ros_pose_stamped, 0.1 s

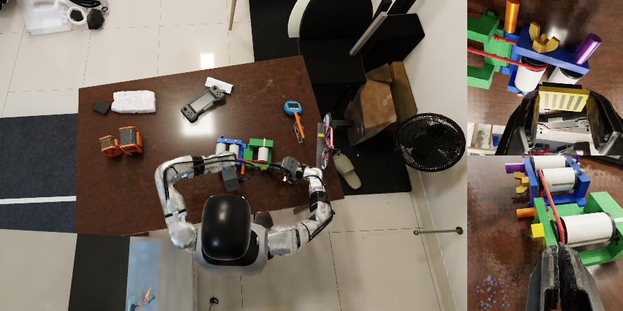R 288 -153 65, 32 88 -34, 94 -34 0, 0. L 297 40 111, 30 9 -95, -23 97 2, 47. Camera 1 -12 1078, 31 2 -95, 1 -100 -1
right_pose: {position: {x: 0.2882, y: -0.1533, z: 0.0651}, orientation: {x: -0.669, y: -0.473, z: -0.470, w: 0.329}}
right_gripper: {position: 0.0000}
left_pose: {position: {x: 0.2971, y: 0.0400, z: 0.1108}, orientation: {x: -0.112, y: 0.981, z: 0.030, w: 0.157}}
left_gripper: {position: 0.0471}

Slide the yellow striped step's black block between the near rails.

right_pose: {position: {x: 0.2851, y: -0.1516, z: 0.0573}, orientation: {x: -0.672, y: -0.476, z: -0.460, w: 0.332}}
left_pose: {position: {x: 0.2896, y: 0.0051, z: 0.1090}, orientation: {x: -0.036, y: 0.987, z: 0.013, w: 0.159}}
left_gripper: {position: 0.0015}
